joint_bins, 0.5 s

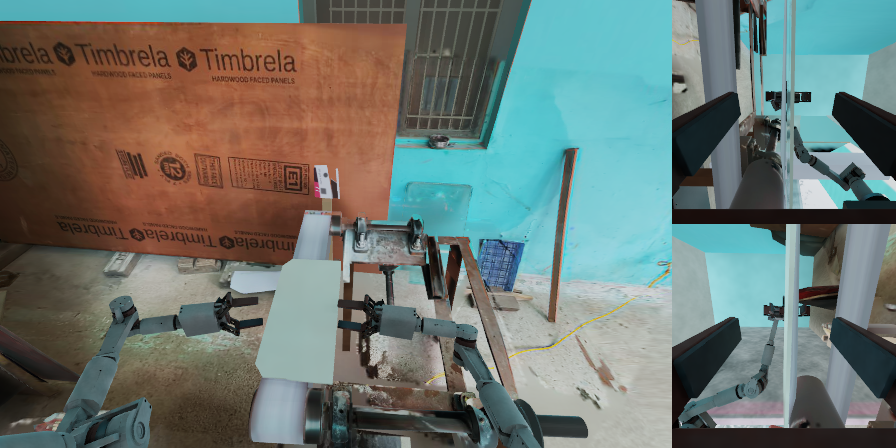R joints 129 -95 -79 -28 81 84 -24, 623 10 866, 13 99 -1, 1 -1 -100, 77. L joints -114 -90 67 -54 -78 97 13, 632 212 856, 20 -98 -1, 0 0 100, 78. Torso joints 575. Base. Camera 112 -3 1541, 80 3 -60, 3 -100 0

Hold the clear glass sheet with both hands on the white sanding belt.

125 135 130 121 130 136 132 255 123 138 126 138 124 133 131 255 128 128 128 128
